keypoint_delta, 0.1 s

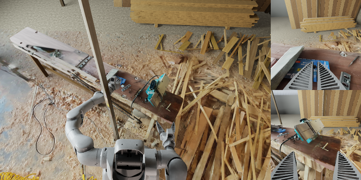R 253 1194 487, 4 39 92, 100 0 -4, 119. L -140 1280 973, 25 50 83, 95 1 -30, 10. Camera 1346, 1 83 55, 100 -2 0

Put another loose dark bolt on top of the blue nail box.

L502504513482496508501496500
